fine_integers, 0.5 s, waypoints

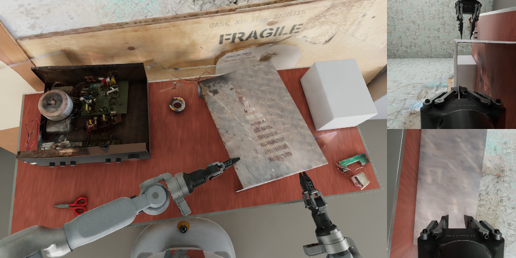R 294 -408 89, 96 29 3, -6 9 99, 31. L 340 -179 132, 40 -92 -1, 0 1 -100, 4. Camera 153 3 936, 34 -4 -94, -1 -100 4
29434,-40750,8945,9513,14265,13619,3143,34016,-17913,13183,-4193,20022,-19832,407

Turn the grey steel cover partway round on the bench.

35330,-44732,9327,9843,13739,12630,3225,29378,-23477,13702,-3489,20354,-20424,0
